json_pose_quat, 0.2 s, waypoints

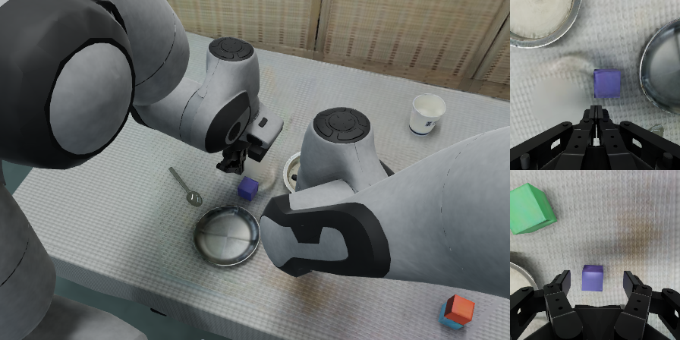R 337 -4 98, 1 -1 -100, -99 14 -1, 62. L 457 188 64, 1 0 -100, -98 19 -1, 1. Camera -5 1 812, 52 17 -84, 32 -95 1
{"right": {"position": [0.337, -0.004, 0.098], "rotation": [0.001, 0.654, -0.756, 0.008], "gripper": 0.062}, "left": {"position": [0.457, 0.188, 0.064], "rotation": [0.002, -0.635, 0.772, -0.003], "gripper": 0.001}}

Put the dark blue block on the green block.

{"right": {"position": [0.342, 0.010, 0.078], "rotation": [0.004, 0.649, -0.761, 0.003]}, "left": {"position": [0.455, 0.186, 0.067], "rotation": [0.001, -0.636, 0.772, -0.003], "gripper": 0.000}}
